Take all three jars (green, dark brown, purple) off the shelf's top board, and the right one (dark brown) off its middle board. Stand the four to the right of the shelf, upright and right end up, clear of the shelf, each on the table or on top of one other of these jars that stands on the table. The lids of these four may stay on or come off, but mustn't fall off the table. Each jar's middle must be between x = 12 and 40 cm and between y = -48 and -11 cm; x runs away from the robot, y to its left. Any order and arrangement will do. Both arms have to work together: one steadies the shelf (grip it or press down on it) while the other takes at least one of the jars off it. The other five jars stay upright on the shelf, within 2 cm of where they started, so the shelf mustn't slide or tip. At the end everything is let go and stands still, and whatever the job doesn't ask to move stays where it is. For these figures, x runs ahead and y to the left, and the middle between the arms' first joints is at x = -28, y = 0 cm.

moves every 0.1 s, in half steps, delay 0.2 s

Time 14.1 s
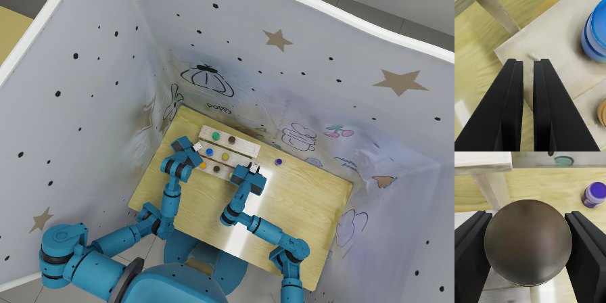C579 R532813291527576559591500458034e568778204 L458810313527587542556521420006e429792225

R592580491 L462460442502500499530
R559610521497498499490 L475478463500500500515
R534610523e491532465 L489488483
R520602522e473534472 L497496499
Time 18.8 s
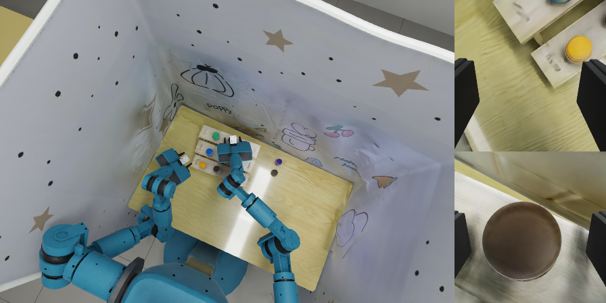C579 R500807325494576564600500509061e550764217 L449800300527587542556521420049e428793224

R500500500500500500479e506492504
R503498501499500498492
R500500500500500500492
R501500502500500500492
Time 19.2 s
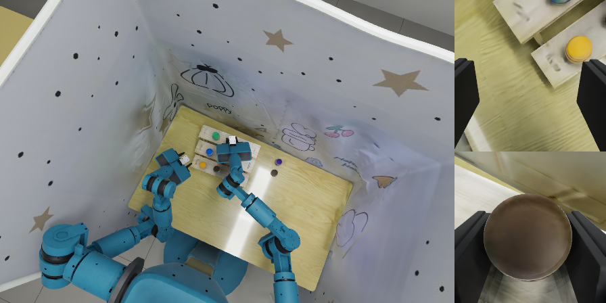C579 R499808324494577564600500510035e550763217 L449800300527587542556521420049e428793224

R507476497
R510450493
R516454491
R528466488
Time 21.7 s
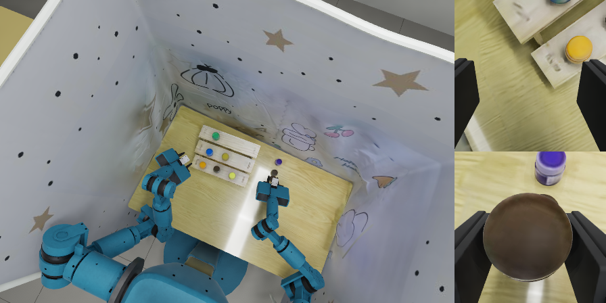C579 R549837281514576563597501478034e580797174 L449800300527587542556521420049e428793224

R500562489
R500542496
R499528498
R500514500500502500527
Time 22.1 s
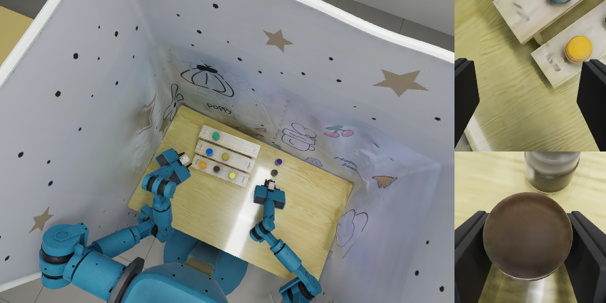C579 R548851279514576563597500478034e579800169 L449800300527587542556521420049e428793224

R500504500500502500527
R500502500500500500516
hold
hold
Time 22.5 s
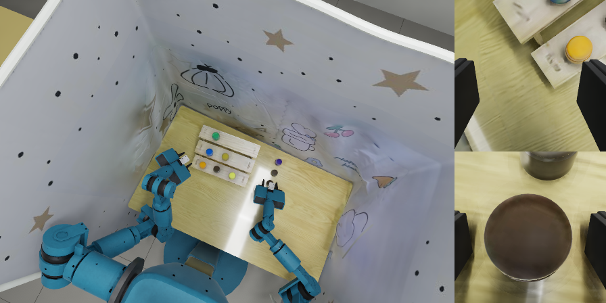C579 R549852279515576563597500477060e578801168 L449800300527587542556521420049e428793224

hold
R497474493
R494450485
R493412494
R496382502
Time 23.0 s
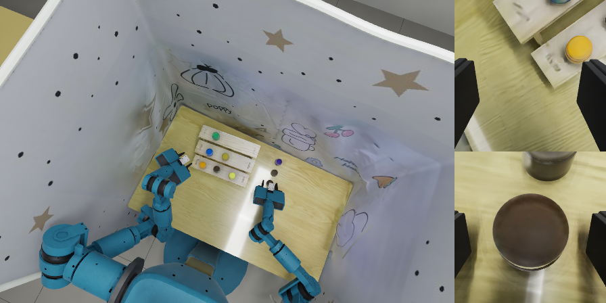C579 R548849278515576563597500477061e579800169 L449800300527587542556521420049e428793224

R499372518503494501500
R501372532504488500500
R497376545507484501500e507466558
R489380550509482501500e500464561
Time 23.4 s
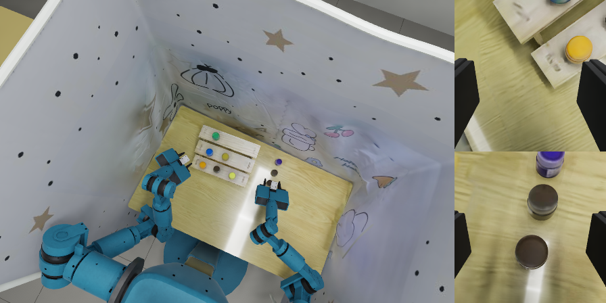C579 R548822280512576563598500481061e581795178 L449800300527587542556521420049e428793224

R455400558509482501500
R426416566509482501500
R405444564506480500500
R391468561506480500500
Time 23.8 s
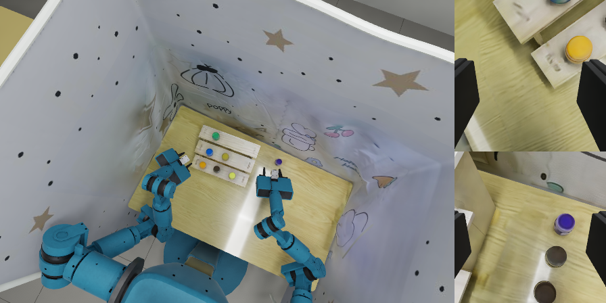C579 R542802291504573568600501493061e579788190 L449800300527587542556521420049e428793224

R385482557507482501500e436478544
R382490554507482501500
R382494554506482500500
R384494554506480500500
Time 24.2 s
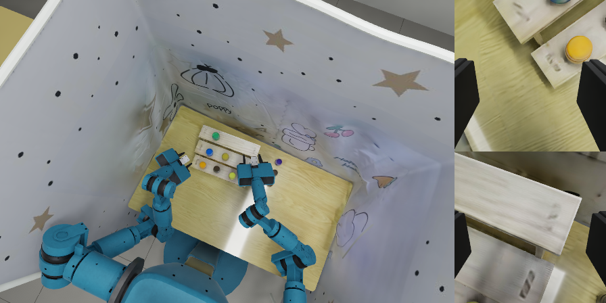C579 R518795304493569572600502508061e568781202 L449800300527587542556521420049e428793224

R387494552506482500500
R393494550506484500500
R421494534504488500500e469460530
R450496521502492499500e489466524
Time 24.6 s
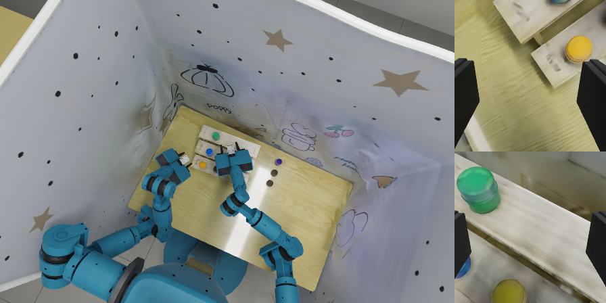C579 R490794317482565574597501524061e554774210 L449800300527587542556521420049e428793224

R481498512
R494498502
hold
hold
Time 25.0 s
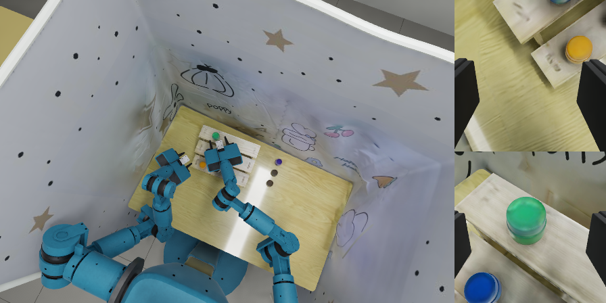C579 R484794320479565573596500527061e550769214 L449800300527587542556521420049e428793224

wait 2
R497512512
R491524525
R490538533
R488546533
R493542525e490488507
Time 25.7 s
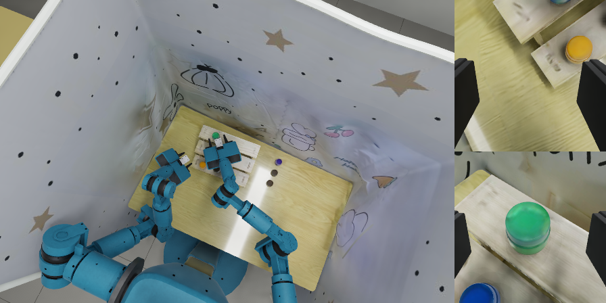C579 R482798324479564574596500527061e548768214 L449800300527587542556521420049e428793224

R496536517e496490506
R499524513
R498514505
R499506503500500500466
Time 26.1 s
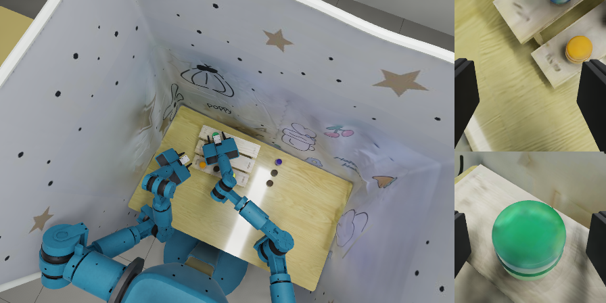C579 R481806329479564574596500527061e545767215 L449800300527587542556521420049e428793224

R500502500500500500466
R500500500500500500478
R500500500500500500492
R500500500500500500492
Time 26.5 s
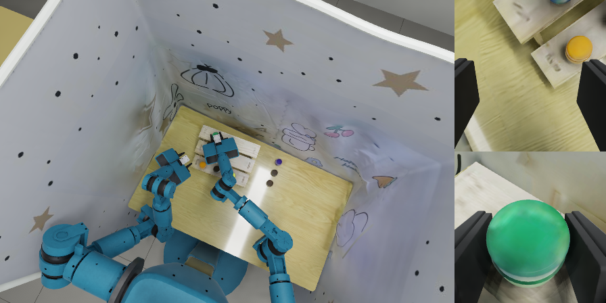C579 R481807330479564574596500527035e544766215 L449800300527587542556521420049e428793224

R500500500500500500492
R506476498
R511452495
R518454492e540482511
R527464486e544490507
